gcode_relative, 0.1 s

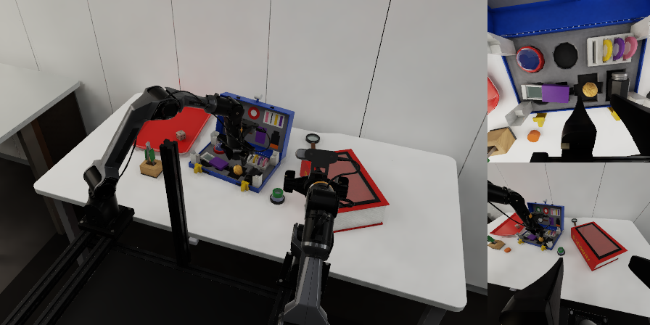R 110 -278 289, 87 14 -48, 15 -99 -2, 100. L 378 23 73, 10 -3 -99, -26 -96 0, 51. Camera -697 -347 991, 74 24 -63, 31 -95 1

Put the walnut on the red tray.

T2 G91 G1 X1.1 Y-0.6 Z-7.9 A0.0 B0.0 C0.0 S52.3
